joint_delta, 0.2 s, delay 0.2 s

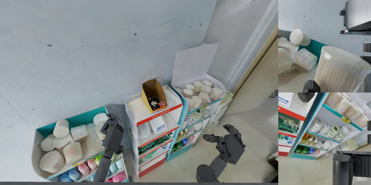R joints -107 90 -131 86 70 97 134, 422 -455 109, 72 16 -67, -17 98 5, 124, tips -60 -28 152, -102 -169 146, -78 -190 142, -6 -90 64. L joints -83 -89 -48 69 -39 47 -71, 429 197 150, 38 76 -53, 83 -3 55, 103, tips -59 58 143, -82 171 130, -63 201 127, -11 105 32. Torso joints 386. Base. Camera 55 1 778, 75 0 -66, 0 -100 0

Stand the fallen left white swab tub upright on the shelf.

Rt500500500i500499500m500500500 L526527493598462448540520t499493502i494511499m494511496r500500500 B500500500
